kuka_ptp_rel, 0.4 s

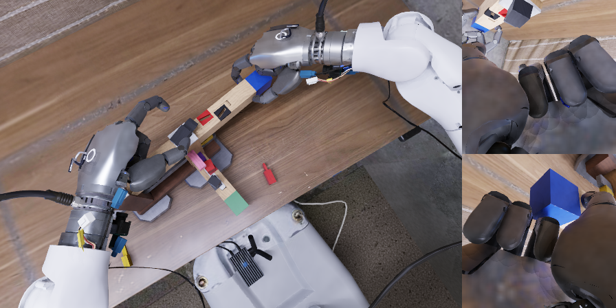R joints -38 -38 -8 -95 -25 19 48, 585 -170 190, -5 52 -86, -99 -11 -1, 34, tips -24 -142 236, -20 -181 236, -4 -138 138, 19 -142 130, 32 -145 124. L joints 46 22 11 -119 29 10 -40, 561 6 295, 4 -73 -68, 100 -1 6, 56, tips -55 136 231, -53 200 232, -18 138 131, 4 142 127, 22 144 123. Camera 386 2 768, 18 -11 -98, -54 -84 0

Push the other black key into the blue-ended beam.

R: GRIP(0.0)
L: PTP_REL {A1 2.25, A2 -0.91, A3 1.35, A4 -6.16, A5 5.84, A6 9.05, A7 -0.45}
L: GRIP(51.0)
L: SET_thumb({thumb_x 0.9, thumb_y 1.6, thumb_z -0.2})
